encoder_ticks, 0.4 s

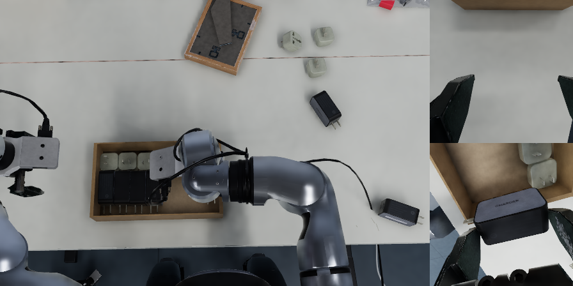R joints -99 -15 78 6 -3 82 90, 261 14 106, 2 -10 -100, 100 0 2, 66. L joints -92 80 -104 52 -40 -30 -87, 275 318 113, 1 -26 -97, -100 -1 0, 72. Camera 54 11 917, 31 -1 -95, -2 -100 0
918,1876,2937,2114,2017,2980,3068,66,1002,2953,861,2640,1589,1704,1057,72

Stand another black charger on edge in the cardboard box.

924,1884,2940,2119,2125,2981,2965,55,1002,2953,861,2640,1589,1704,1057,72
